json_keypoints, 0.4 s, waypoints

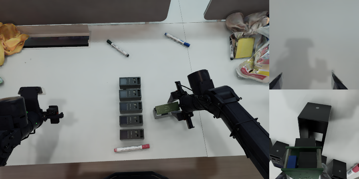R 345 -153 98, 14 41 -90, -95 -21 -24, 34. L 338 304 142, 57 -1 -82, 0 -100 1, 60. Camera 158 -3 756, 38 -2 -93, -3 -100 1
{"right": {"points": [329.1, -202.4, 206.1, 371.2, -147.4, 104.4, 319.7, -159.0, 91.4]}, "left": {"points": [269.2, 305.0, 240.7, 338.2, 264.3, 142.8, 338.3, 344.2, 142.2]}}

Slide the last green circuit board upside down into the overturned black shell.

{"right": {"points": [322.5, -200.1, 196.0, 348.0, -147.8, 90.5, 329.1, -152.1, 85.7]}, "left": {"points": [269.2, 305.1, 240.6, 338.0, 263.8, 142.7, 338.2, 344.7, 142.1]}}
